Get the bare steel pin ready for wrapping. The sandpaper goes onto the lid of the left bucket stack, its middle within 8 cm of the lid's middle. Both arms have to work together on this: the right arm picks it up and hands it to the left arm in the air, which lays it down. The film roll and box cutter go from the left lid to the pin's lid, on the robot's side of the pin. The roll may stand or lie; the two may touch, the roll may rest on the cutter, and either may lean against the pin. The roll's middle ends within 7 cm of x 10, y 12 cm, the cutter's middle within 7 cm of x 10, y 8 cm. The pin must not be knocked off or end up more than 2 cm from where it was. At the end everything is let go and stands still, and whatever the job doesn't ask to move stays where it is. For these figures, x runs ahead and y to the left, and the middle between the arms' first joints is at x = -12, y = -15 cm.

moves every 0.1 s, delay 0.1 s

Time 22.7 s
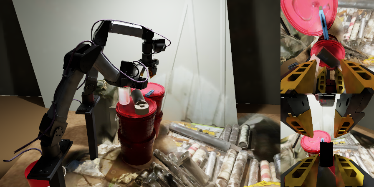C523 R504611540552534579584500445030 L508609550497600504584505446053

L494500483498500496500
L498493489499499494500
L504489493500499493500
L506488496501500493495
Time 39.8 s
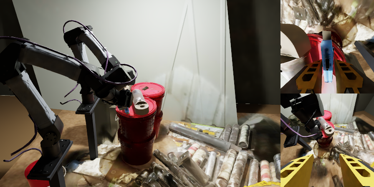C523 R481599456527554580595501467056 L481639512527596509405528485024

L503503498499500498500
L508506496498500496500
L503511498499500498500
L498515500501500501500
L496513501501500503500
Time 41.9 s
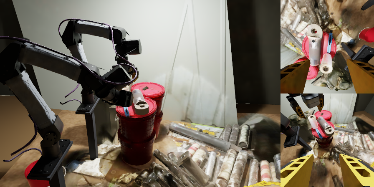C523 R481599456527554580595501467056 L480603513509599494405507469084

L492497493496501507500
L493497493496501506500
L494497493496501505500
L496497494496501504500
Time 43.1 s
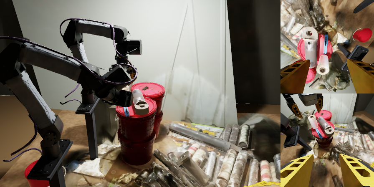C523 R481599456527554580595501467056 L478602511502599490405499470084

hold
hold
hold
hold
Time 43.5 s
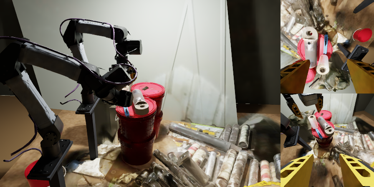C523 R481599456527554580595501467056 L478602511502599490405499470084

hold
hold
hold
hold
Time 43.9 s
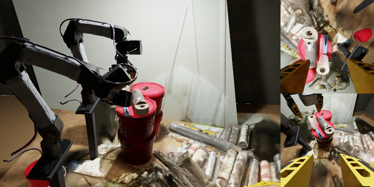C523 R481599456527554580595501467056 L478602511502599490405499470084

done
